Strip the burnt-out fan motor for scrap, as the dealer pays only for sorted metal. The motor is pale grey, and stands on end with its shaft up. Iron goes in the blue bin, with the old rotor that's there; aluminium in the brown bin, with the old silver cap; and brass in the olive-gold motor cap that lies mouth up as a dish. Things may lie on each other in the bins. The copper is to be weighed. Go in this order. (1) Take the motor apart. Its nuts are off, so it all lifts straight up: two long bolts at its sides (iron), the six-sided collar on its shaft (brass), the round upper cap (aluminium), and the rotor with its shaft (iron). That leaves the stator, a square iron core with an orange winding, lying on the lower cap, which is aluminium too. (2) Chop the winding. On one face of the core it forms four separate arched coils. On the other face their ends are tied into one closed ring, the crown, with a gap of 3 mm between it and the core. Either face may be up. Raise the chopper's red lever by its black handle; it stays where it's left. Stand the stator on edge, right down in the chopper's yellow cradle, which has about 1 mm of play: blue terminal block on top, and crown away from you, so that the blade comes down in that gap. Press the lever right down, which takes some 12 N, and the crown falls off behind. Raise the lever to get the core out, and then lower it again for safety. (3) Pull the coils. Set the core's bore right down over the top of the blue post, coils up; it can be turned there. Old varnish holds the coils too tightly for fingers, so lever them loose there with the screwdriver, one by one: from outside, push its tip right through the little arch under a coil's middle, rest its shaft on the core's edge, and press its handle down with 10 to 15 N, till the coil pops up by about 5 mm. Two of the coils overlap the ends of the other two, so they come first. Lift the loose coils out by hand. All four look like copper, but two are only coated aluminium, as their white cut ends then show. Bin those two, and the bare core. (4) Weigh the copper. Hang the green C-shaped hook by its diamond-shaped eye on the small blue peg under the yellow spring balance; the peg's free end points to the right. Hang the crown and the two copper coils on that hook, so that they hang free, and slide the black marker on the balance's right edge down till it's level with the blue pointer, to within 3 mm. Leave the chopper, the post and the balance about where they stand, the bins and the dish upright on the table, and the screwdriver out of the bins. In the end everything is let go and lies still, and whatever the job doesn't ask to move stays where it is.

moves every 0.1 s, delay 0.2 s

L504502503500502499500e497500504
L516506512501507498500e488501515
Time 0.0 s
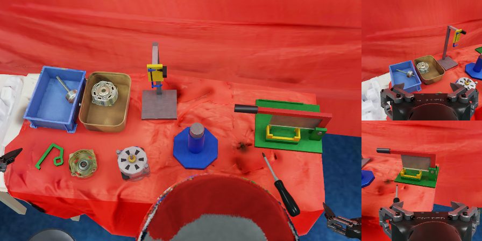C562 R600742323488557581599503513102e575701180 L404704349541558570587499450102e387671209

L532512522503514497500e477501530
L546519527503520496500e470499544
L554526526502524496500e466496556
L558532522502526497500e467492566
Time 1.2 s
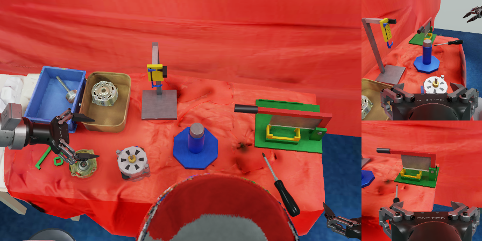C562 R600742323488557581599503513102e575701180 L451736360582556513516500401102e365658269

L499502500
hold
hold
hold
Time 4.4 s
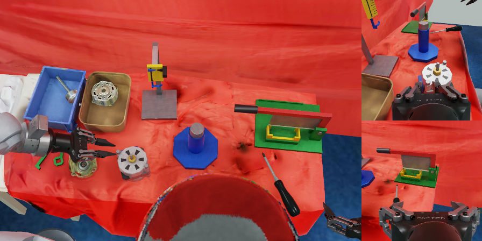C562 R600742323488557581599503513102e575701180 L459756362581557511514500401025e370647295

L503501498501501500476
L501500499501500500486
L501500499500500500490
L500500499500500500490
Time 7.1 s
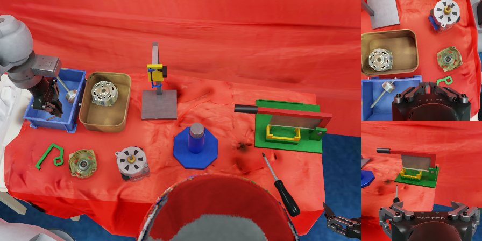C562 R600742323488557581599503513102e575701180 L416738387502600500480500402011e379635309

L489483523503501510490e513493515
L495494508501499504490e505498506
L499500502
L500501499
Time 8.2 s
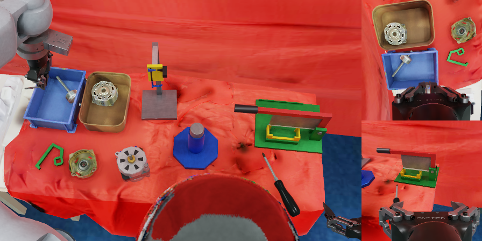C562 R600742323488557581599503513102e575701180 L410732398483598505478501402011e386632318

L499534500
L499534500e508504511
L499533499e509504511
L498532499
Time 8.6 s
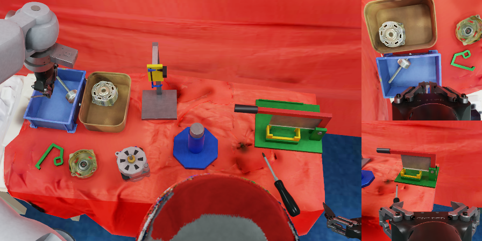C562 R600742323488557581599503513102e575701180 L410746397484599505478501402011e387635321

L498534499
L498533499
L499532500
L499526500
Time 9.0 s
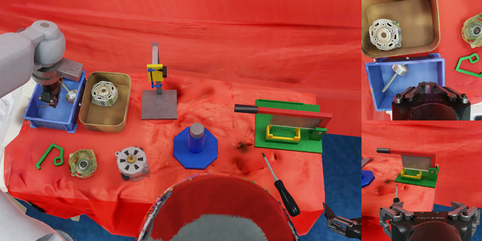C562 R600742323488557581599503513102e575701180 L410760397483598504478501402011e390639324

L499520500
L500510501500500500514
L501503501500500500512
L501500502500500500509
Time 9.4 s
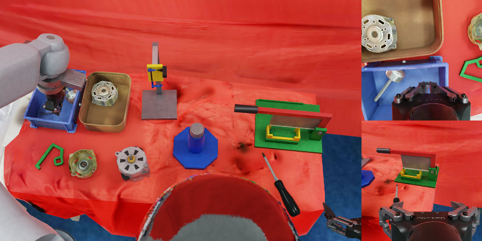C562 R600742323488557581599503513102e575701180 L410768397483598504478500402013e391642327

hold
hold
hold
hold
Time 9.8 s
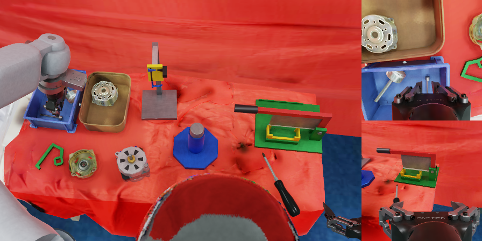C562 R600742323488557581599503513102e575701180 L410768397483598504478500402022e391641327

L500488500
L500476500
L500458502
L500449500
L501467502
L501491501
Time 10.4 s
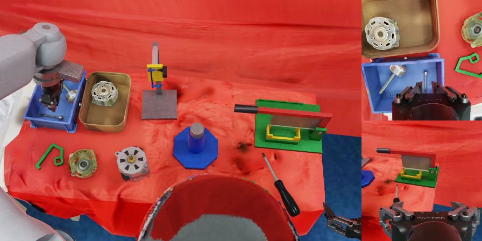C562 R600742323488557581599503513102e575701180 L410753397483598503479500402022e390638324

L499501498
hold
hold
hold
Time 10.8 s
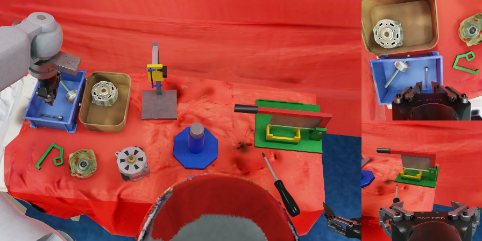C562 R600742323488557581599503513102e575701180 L410751397483598504478500402022e388635322

L505502495499501497500e498501498
L520507481495501491500e495503496
L538512465490502483500e492506493
L555510452487504476500e489509490
L566503443485505471500e486511486
L574491442486505467500e486512484
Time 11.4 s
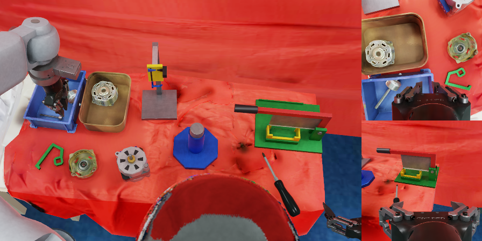C562 R600742323488557581599503513102e575701180 L425754384507599492475494404022e385637319

L574478446488504465500e485511483
L568466452490504466500e486511482
L559459462493503468500e488510483
L548458472496501472500e490508485
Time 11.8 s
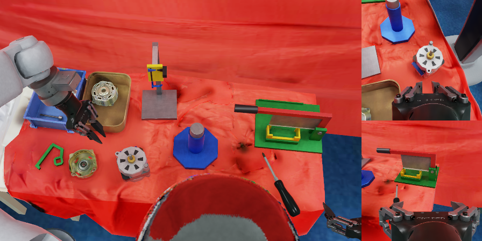C562 R600742323488557581599503513102e575701180 L456745361553580473464492407022e379642312

L532466481497500479500e492506488
L519478489498500487500e496504494
L507492496500500495500e499501498
L501498499
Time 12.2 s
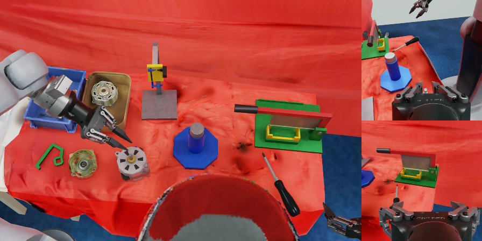C562 R600742323488557581599503513102e575701180 L471731353575558469462500407022e376644307

hold
hold
hold
hold
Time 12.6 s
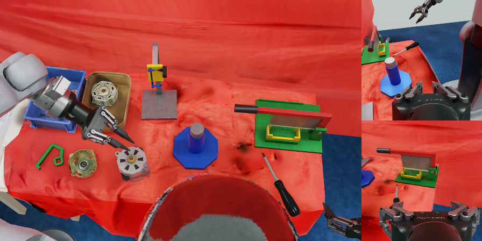C562 R600742323488557581599503513102e575701180 L471730353576557469462501407022e376645307

L501514500
L502529500500499500500
L500538498
L499537499499498501500
L501535499
L503533497499498501500
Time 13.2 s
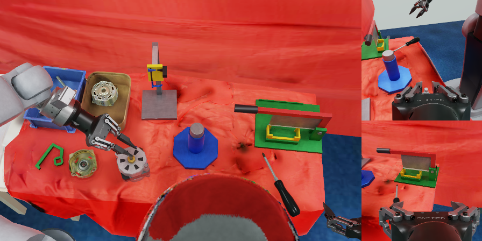C562 R600742323488557581599503513102e575701180 L472743353577557471463501407022e378647311

L510527495
L516521493
L517514493
L515511492
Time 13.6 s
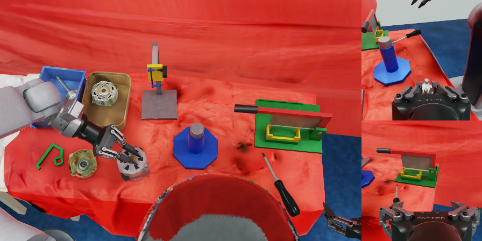C562 R600742323488557581599503513102e575701180 L476754352577558472466501406022e381649316

L508507495500500500479e507496509
L502503497500500500479e505495506
L499500500500500500488
L500500501500500500490
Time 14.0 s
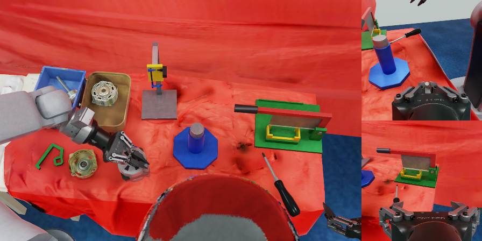C562 R600742323488557581599503513102e575701180 L480757349577557472465501406011e383649319

L500501501500500500490
L500501501500500500490
L500494500
L500487500
L500471501
L500460501
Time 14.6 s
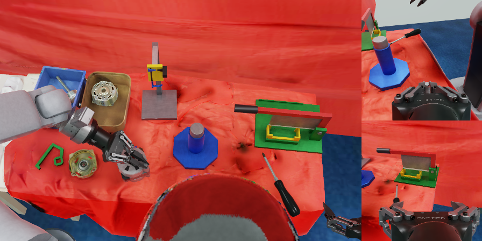C562 R600742323488557581599503513102e575701180 L480754349577557472465501406011e382648317

L501455500
L502454500
L503454500
L503454500
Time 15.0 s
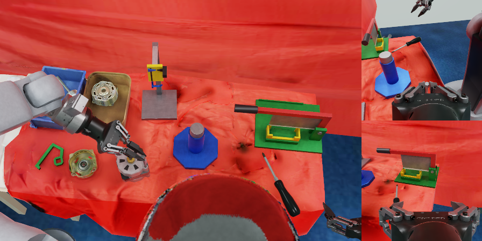C562 R600742323488557581599503513102e575701180 L479737349577558472465500406011e378644310

L502473500
L502491500
hold
hold
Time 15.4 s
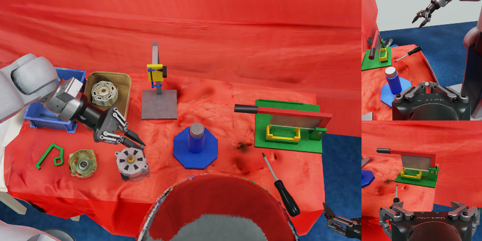C562 R600742323488557581599503513102e575701180 L480726350577557472465501406011e375642305

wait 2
L488499510502500506490e501494501
L461492533506500519490e503483501
L440478553509497528490e505474500
L450472549509495521490e504477498
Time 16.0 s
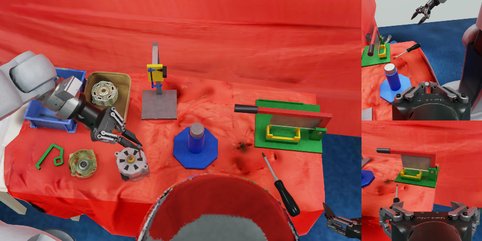C562 R600742323488557581599503513102e575701180 L472726354568568473464498407011e375639305

L478484524504497508490e501489498
L494498505
hold
hold
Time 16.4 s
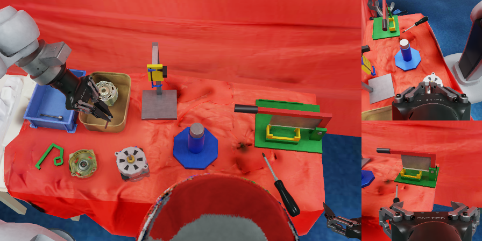C562 R600742323488557581599503513102e575701180 L459718366555581481468499405011e377633305

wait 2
L491511509501498505490e503498505
L465539530503495518490e513493519
L433565554506493532490e526490535
L409570569509493540490e536492545
L404557574512496541490e540497546
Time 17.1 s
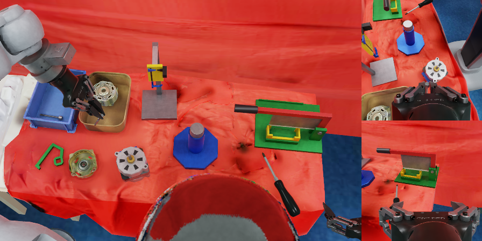C562 R600742323488557581599503513102e575701180 L445734378533594488474496403011e383631313

L417536566513499535490e536502538
L448517543509500522490e524503523
L479505517503500508490e510502509
L495501504
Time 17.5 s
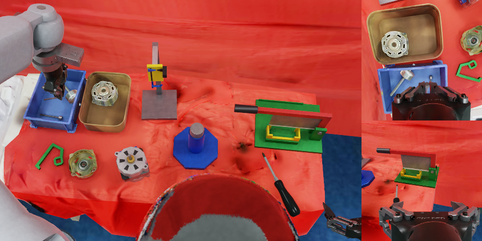C562 R600742323488557581599503513102e575701180 L412751403485599504478500402011e395630327

hold
hold
hold
hold
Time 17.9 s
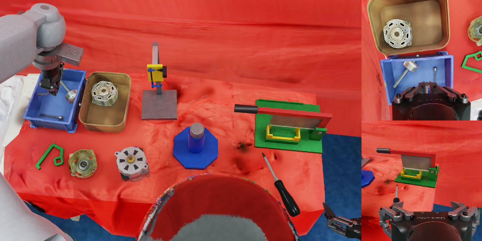C562 R600742323488557581599503513102e575701180 L411751404484599504478500402011e397631329

L499514500
L499528500
L500534498
L501532501
L501525501
L500519501
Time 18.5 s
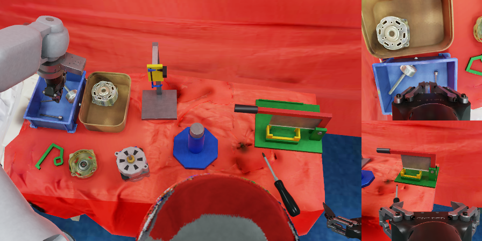C562 R600742323488557581599503513102e575701180 L411763404484599504478500402011e398636332

L500509502500500500514
L501502501500500500512
L501499501501500500509
hold
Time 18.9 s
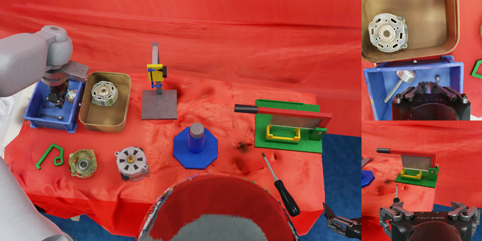C562 R600742323488557581599503513102e575701180 L411768404483599504478500402020e400639334

hold
L500498502
L500498502
L500487501
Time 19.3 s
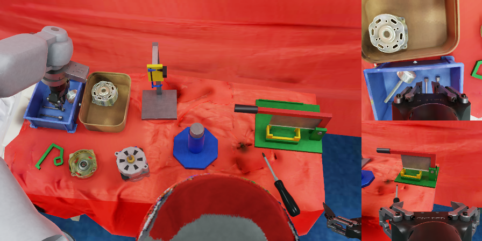C562 R600742323488557581599503513102e575701180 L411769404483599504478500402021e399638333

L500475501
L501459501500500500515
L501449500500500500515
L502467502501500500510
L501491500
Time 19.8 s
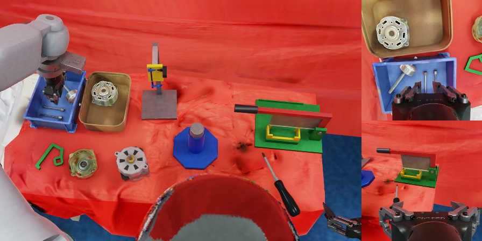C562 R600742323488557581599503513102e575701180 L411753404483598504478500402034e398633330

L500502497
hold
hold
L504504490498500496500e495501496
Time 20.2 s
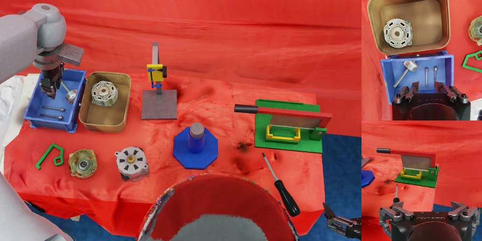C562 R600742323488557581599503513102e575701180 L411751404483598505478501402036e395631327

L518511468494499487500e482504486
L538514442490498475500e468509472
L560507425488499465500e460513460
L576491422489499459500e458517452
L583473427492499457500e461521449
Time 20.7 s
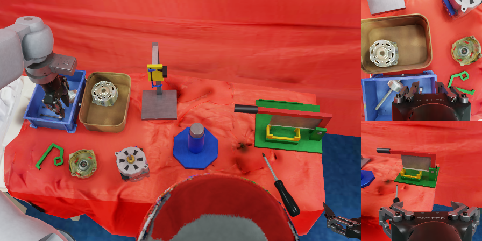C562 R600742323488557581599503513102e575701180 L426755383518598492480496402036e386634318

L578459440495499460500e468521451
L562456457498499468500e478518460
L538468476500499480500e487511475
L516486491500500492500e495505490
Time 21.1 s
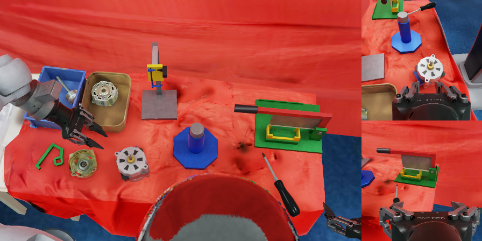C562 R600742323488557581599503513102e575701180 L457741359568572486481499402036e373641300

L504496498
hold
hold
hold
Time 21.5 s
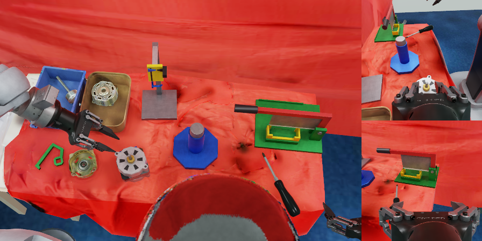C562 R600742323488557581599503513102e575701180 L461737357573567486481501402036e371644297

L500515499
L501529499
L502535497
L503533499
L510527497
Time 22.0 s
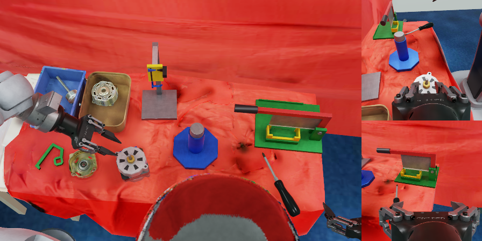C562 R600742323488557581599503513102e575701180 L462746356573567486481501402036e373644301

L515522496
L516515496
L514512495
L508506497500500500464
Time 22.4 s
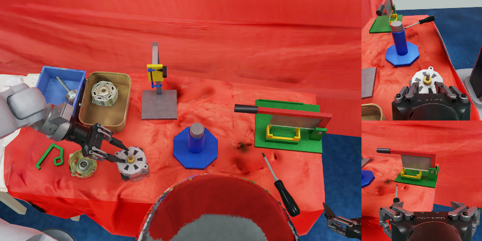C562 R600742323488557581599503513102e575701180 L467756356573567486481501402036e376644307

L504501498500500500464
L501499500500500500477
L501499500500500500481
L501499500500500500481
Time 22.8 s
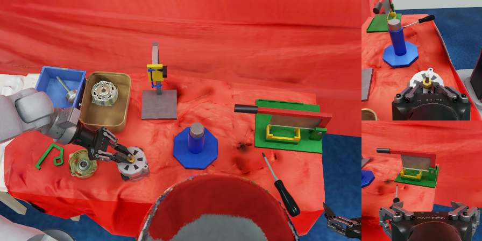C562 R600742323488557581599503513102e575701180 L469757355573567486481500402020e377644309

L501499500500500499481
L501493500
L500486500
L501470501
L502459501
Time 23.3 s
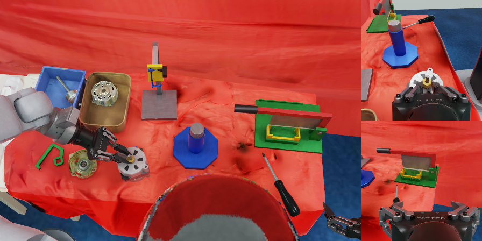C562 R600742323488557581599503513102e575701180 L468755355573567486481500402020e376644307

L504472502
L504490500
L501499499
hold
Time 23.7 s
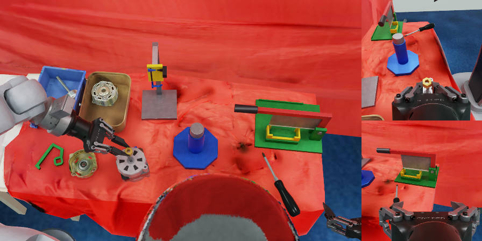C562 R600742323488557581599503513102e575701180 L469745355573567486481500402020e374643302

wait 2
L495498502501499501490e497501494
L480496507502495502490e490506479
L463493512502489502490e482514459
L451492514502484502490e480524444
